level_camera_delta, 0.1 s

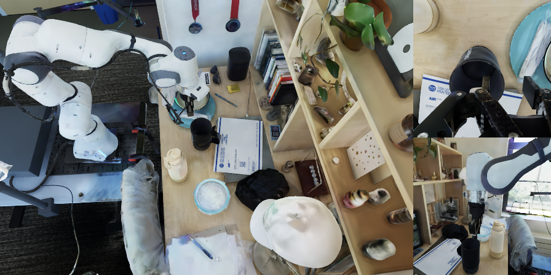R -71 998 644, 1 100 -1, -10 1 99, 45. Camera 1266, 0 89 45, 100 0 0

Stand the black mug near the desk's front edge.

R530517513502503501501
